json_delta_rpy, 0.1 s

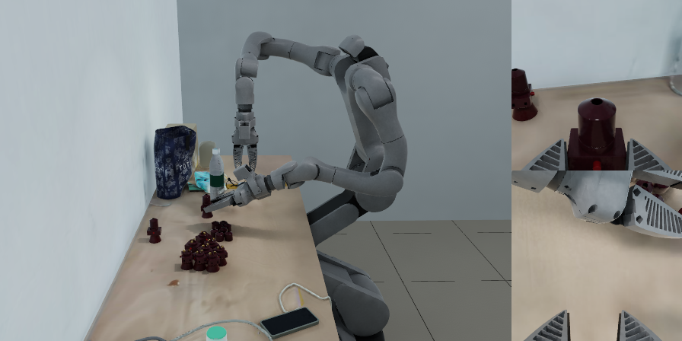R 391 -31 178, 1 13 -99, 99 -11 0, 41. L 533 78 94, 86 -26 -44, -29 -96 0, 49. Camera 552 1782 853, -10 -93 -34, -99 11 0

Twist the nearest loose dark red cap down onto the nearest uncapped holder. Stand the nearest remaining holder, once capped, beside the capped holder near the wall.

{"right": {"position": {"x": 0.3, "y": -0.4, "z": 0.8}, "rotation": {"roll": 0.0, "pitch": 0.0, "yaw": 5.0}, "grip": 0.35}, "left": {"position": {"x": 26.1, "y": -0.2, "z": 0.1}, "rotation": {"roll": 0.3, "pitch": 0.2, "yaw": 2.3}, "grip": 0.17}}
